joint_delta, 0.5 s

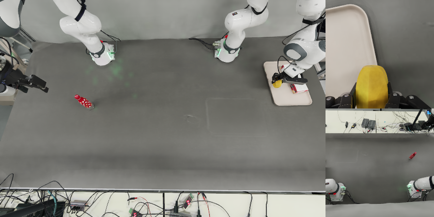R joints 12 1 33 -153 -1 154 54, 299 291 76, 1 0 -100, -14 -99 0, 46. Camera 836 -481 1043, -34 -4 -94, -1 100 -4

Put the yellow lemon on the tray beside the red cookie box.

R529528523531469489521479
